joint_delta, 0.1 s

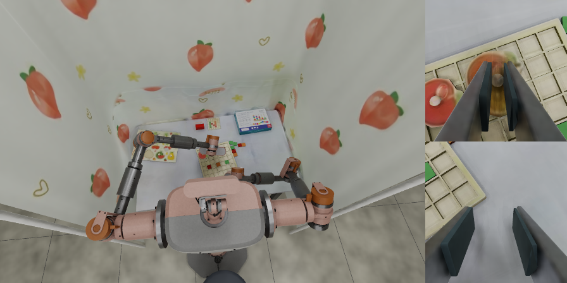R joints 141 -86 -160 -116 22 129 100, 301 -169 54, 48 -21 -85, -41 -91 -1, 34. L joints -7 107 34 -75 108 -55 84, 484 -35 54, 49 -8 -87, -17 -99 0, 10. Camera -141 5 1346, 46 -2 -89, -8 -100 -2

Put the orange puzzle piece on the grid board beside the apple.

R500500500500500500500499 L528499493514525491506494
